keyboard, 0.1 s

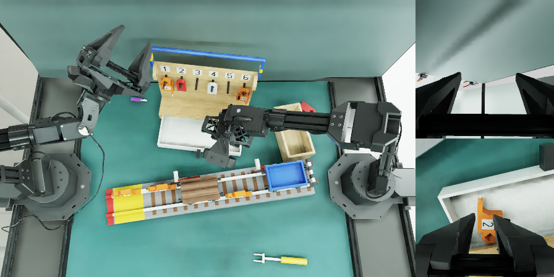R 74 979 337, -1 100 2, -94 -1 35, 21. L -141 567 411, 51 -39 76, -62 -79 1, 66. Camera 1035, 1 94 33, 100 -1 0

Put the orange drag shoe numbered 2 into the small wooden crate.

R> x1
